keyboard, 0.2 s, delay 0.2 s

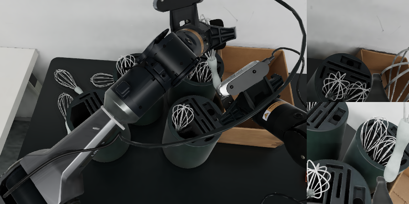R 170 463 282, -27 59 76, 82 -28 51, 44. L 107 389 372, 39 56 74, 89 -42 -15, 49. Camera 800, 0 88 47, 100 0 0

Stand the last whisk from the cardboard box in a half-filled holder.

R> d7 f17 s10 k6 q3 j5 x6 L> a3 r15 s34 i2 e2 j3 x6
